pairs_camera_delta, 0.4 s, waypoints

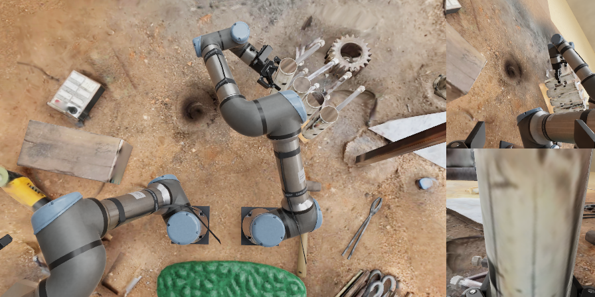R 266 -288 1168, 79 60 12, -58 80 -17, 71. L -595 247 747, 57 -56 60, 61 -20 -77, 88. Camera 1257, -1 -21 -98

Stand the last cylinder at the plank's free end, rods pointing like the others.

R: position x=+3 y=+4 z=+2 rotation rx=+0.2 ry=+0.3 rz=+0.0 grip=-40 | L: position x=+0 y=+0 z=+0 rotation rx=+0.2 ry=+0.1 rz=+0.2
